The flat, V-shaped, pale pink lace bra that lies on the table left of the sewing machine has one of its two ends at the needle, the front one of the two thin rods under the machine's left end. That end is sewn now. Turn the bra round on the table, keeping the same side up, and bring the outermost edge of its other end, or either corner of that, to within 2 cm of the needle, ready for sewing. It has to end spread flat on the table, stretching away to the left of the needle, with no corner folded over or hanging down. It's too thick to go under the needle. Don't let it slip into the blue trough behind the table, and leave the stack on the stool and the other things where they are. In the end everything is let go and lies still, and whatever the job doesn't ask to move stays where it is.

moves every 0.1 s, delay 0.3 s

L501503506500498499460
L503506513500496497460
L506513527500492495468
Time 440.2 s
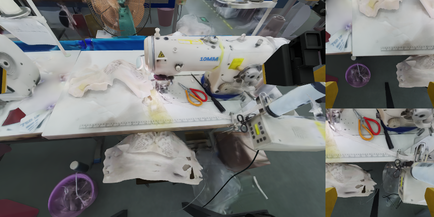C556 R561540297497588548600500508094 L425539285495587549600501507094

L507519537500488492485
L509527547499482489493
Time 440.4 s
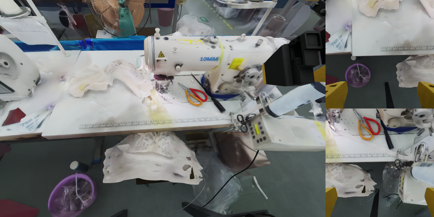C556 R561540297497588548600500508094 L425540285496587549600501508063

L511531553499478487500
L512534557499476486500
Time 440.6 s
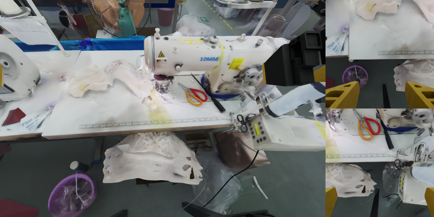C556 R561540297497588548600500508094 L426541290497587550600498509044

L512535556499474485500
L512535556499473485500
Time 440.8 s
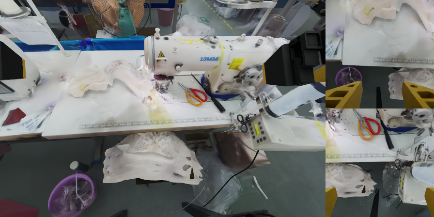C556 R561540297497588548600500508094 L428546299498587550598493516040

L512533556500473485500
L512530558502473485500
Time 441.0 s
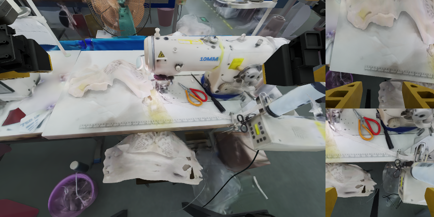C556 R561540297497588548600500508094 L431552309499587549596487526040

L512526560503473486500
L513526560503473486500
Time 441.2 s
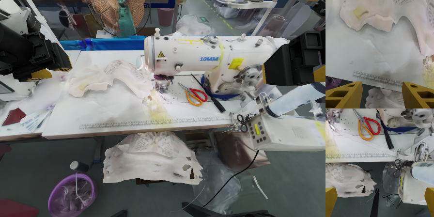C556 R561540297497588548600500508094 L433560318499589546591481538040

L514528560503473486500
L514531559503473485500
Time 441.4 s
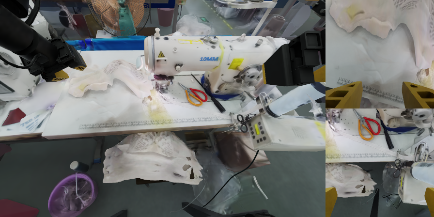C556 R561540297497588548600500508094 L435567327500589545584475549040

L513532559504473485500
L512528553503475487500
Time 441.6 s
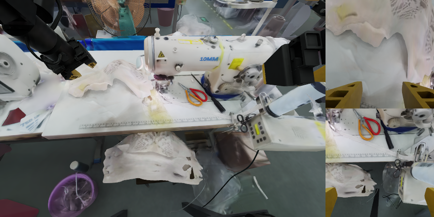C556 R561540297497588548600500508094 L437573337501589545575470558040

L512525547503478488500
L510517538503482491500
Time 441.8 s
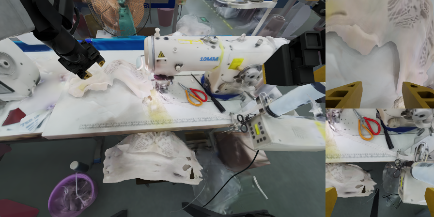C556 R561540297497588548600500508094 L440580346501589545565465567040

L508513531503484492500
L505506524503488495500
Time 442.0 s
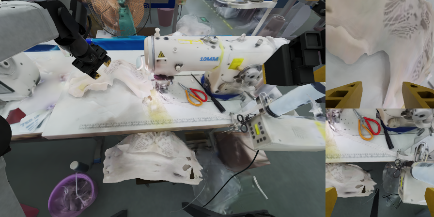C556 R561540297497588548600500508094 L442587354502589545555461574040

L503504518503491496500
L502500511502494498500
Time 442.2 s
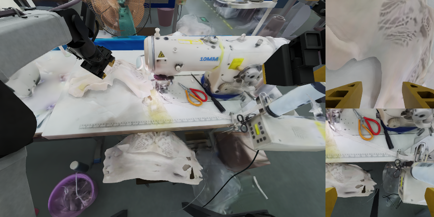C556 R561540297497588548600500508094 L443591360502589546546459578040

L502498508502496499500
L502496507502498500500
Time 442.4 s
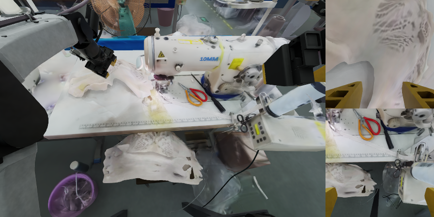C556 R561540297497588548600500508094 L444593363502589546541457580040

L502497506
L502498506
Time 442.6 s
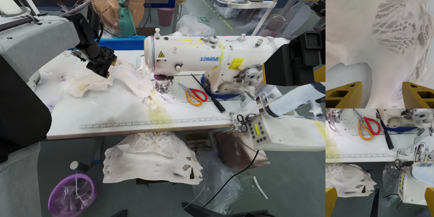C556 R561540297497588548600500508094 L444593364502589546538456581040

L502499505
L501499504
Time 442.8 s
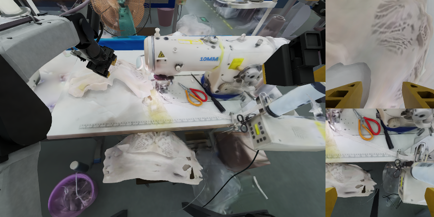C556 R561540297497588548600500508094 L444593364502588547537456581040

L500499502
hold
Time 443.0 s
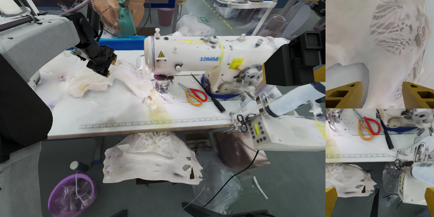C556 R561540297497588548600500508094 L444593365502588547537455581040

hold
hold
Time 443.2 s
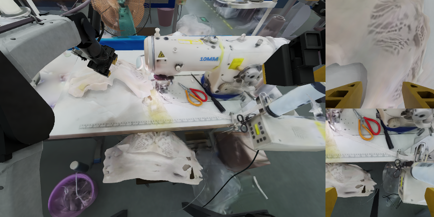C556 R561540297497588548600500508094 L444593365502588548537455581040

hold
L500506504500499500500
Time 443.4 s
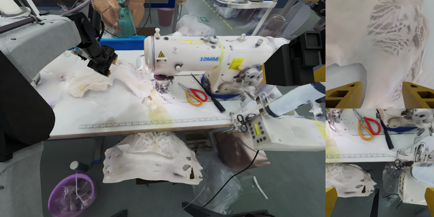C556 R561540297497588548600500508094 L444593365502588548537455581040

L500512507500498499500
L500522509
L500529511499497499500
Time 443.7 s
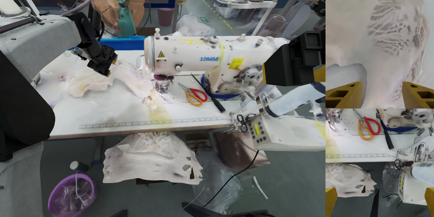C556 R561540297497588548600500508094 L444593365501588548537455581040

L500531510
L500532509
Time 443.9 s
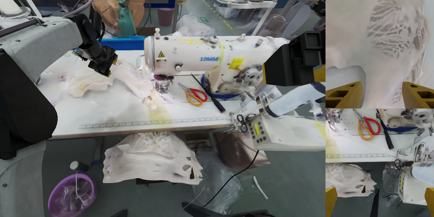C556 R561540297497588548600500508094 L444595366501588548536455582040

L501526506
L501525501499499499500
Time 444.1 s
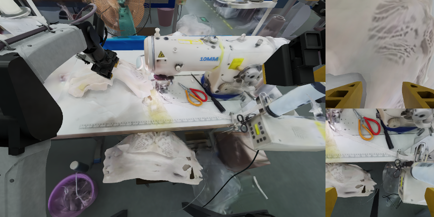C556 R561540297497588548600500508094 L444600368501588547535456583040

L501524496
L501526493496500499500
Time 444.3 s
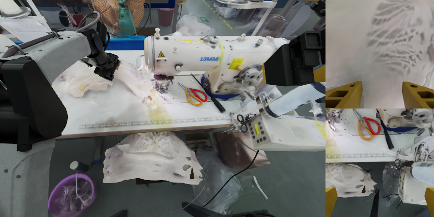C556 R561540297497588548600500508094 L444604371501588548534454582040

L500526491495500499500
L501524490494500500500
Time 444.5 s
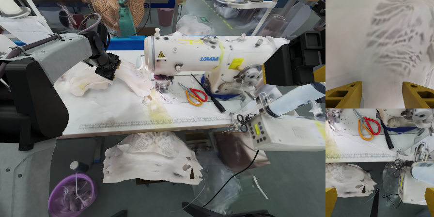C556 R561540297497588548600500508094 L444604372501586551533452581040

L501523490494500500500
L501523490494500500500
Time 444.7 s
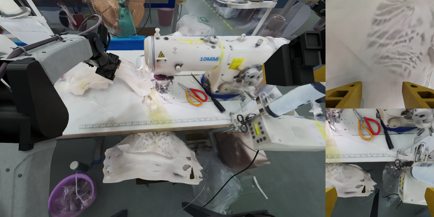C556 R561540297497588548600500508094 L444605373501586552533451581040

L501522490494500500500
L501522490494501500500
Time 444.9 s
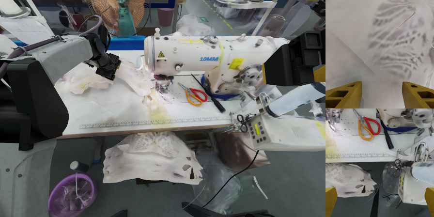C556 R561540297497588548600500508094 L444605373501586552533451581040

L501521491494501499500
L501520491495501499500
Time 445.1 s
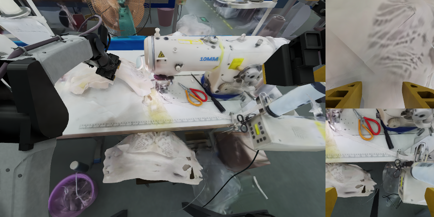C556 R561540297497588548600500508094 L444605373500586552533451581040

L501519491495501499500
L501519491495501499500
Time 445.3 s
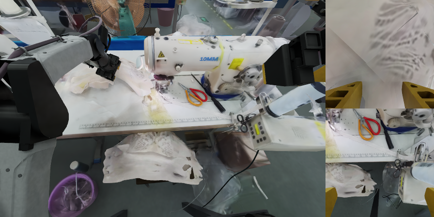C556 R561540297497588548600500508094 L444605373500586551533451581040

L501519491494501499500
L501519491494501499500
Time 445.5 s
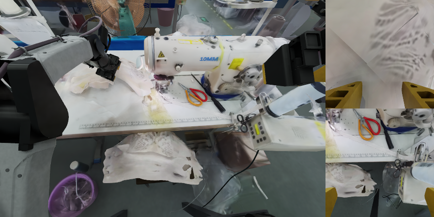C556 R561540297497588548600500508094 L444606373500586552533451581040

L501519492495500499500
L501518493495500499500
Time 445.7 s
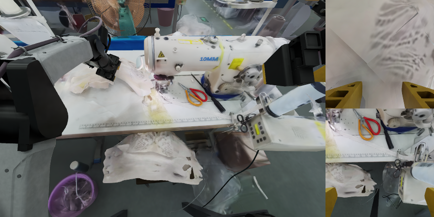C556 R561540297497588548600500508094 L444606373500586552533451581040

L501519491494501499500
L501519492495501499500
L501518493495501499500
L501519491494501499500
L501519492495501499460
L501518493495501499460
L501514495496500499486
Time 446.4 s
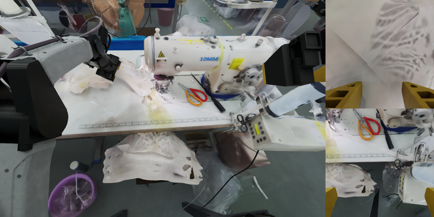C556 R561540297497588548600500508094 L444606373500586552533451581040

L500512495497500499492
L500511496497501499492
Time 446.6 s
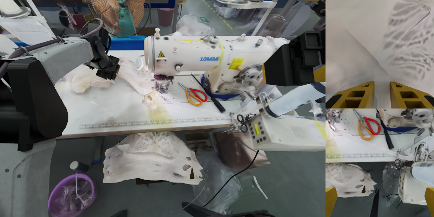C556 R561540297497588548600500508094 L444607372500586551533452581011

L500511496497501500492
L500511496497500500492
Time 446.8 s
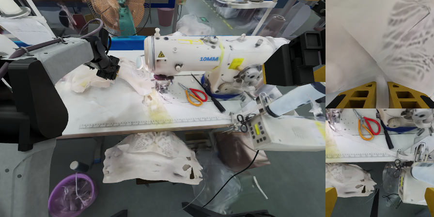C556 R561540297497588548600500508094 L444607372500586551533452581009

L500511496497500500492
L500511496497500500492
L500511496497501500492
L500511496497501500492
L500511496497501500492
L500511496497501500492
L500511496497501500492
L500511496497501500492
L500511496497501500492
L500511496497500500492
L500511496497500500492
L500511496497501500492
L499505495497504502506
L498500494497507504500
L495496493496513508500
L493492492496519511500
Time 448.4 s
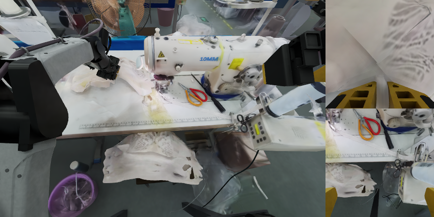C556 R561540297497588548600500508094 L444607372501586551533452581009

L490491493497527516500
L488489495499534519500
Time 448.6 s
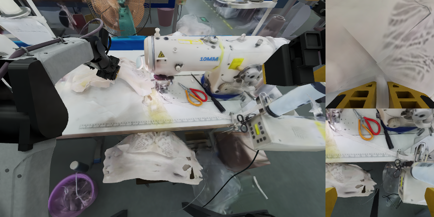C556 R561540297497588548600500508094 L444607371501587549535453581009

L484488495499538522500
L480488494499540524500
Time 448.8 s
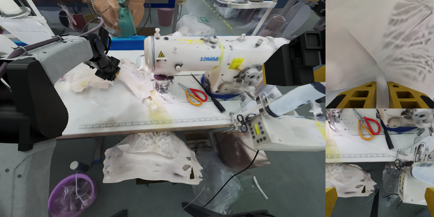C556 R561540297497588548600500508094 L445607369502589546544458579009

L476489493499540526500
L473489493499541527500
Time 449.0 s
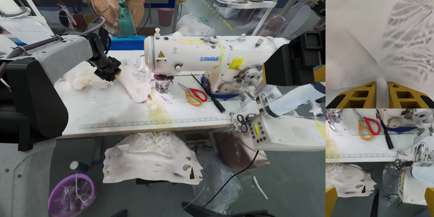C556 R561540297497588548600500508094 L446607368504590544559462571009

L470488492499541527500
L469488493499541526500
